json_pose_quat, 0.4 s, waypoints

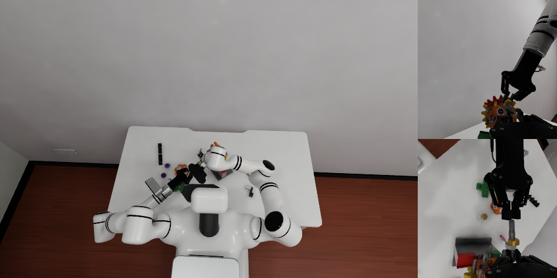R 368 50 245, 36 22 -91, 65 64 41, 11. L 320 104 236, 67 -74 8, -74 -66 10, 16. Camera -157 -18 1373, 50 3 -87, 4 -100 -2
{"right": {"position": [0.368, 0.050, 0.245], "rotation": [0.127, 0.385, 0.897, 0.175], "gripper": 0.011}, "left": {"position": [0.320, 0.104, 0.236], "rotation": [0.330, 0.632, -0.242, 0.658], "gripper": 0.016}}

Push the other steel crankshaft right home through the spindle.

{"right": {"gripper": 0.000}, "left": {"position": [0.331, 0.092, 0.238], "rotation": [0.330, 0.631, -0.242, 0.659], "gripper": 0.015}}
